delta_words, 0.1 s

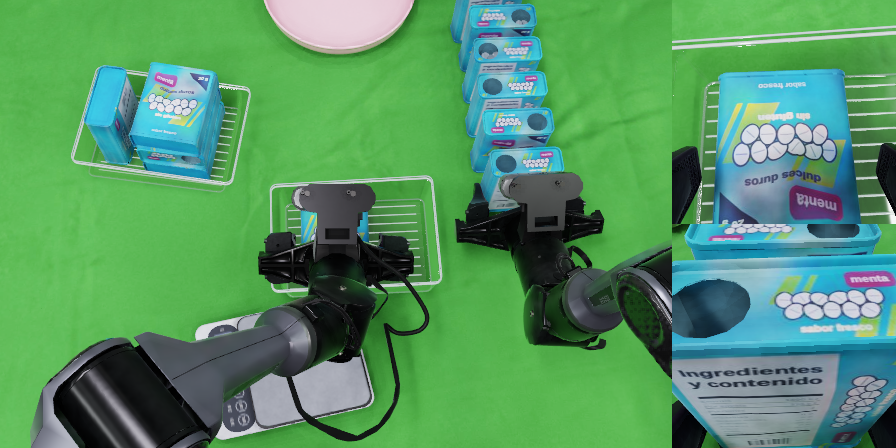R 213 913 426, -5 50 86, 100 -1 6, 81. L -1 901 356, -2 77 64, 100 2 1, 95. Camera 948, 0 92 39, 100 0 0

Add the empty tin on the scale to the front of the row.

R left 1 down 9 away 4 tipaway 1 close 6 L left 2 down 20 away 25 tipaway 1 ccw 1 tipright 1 close 1
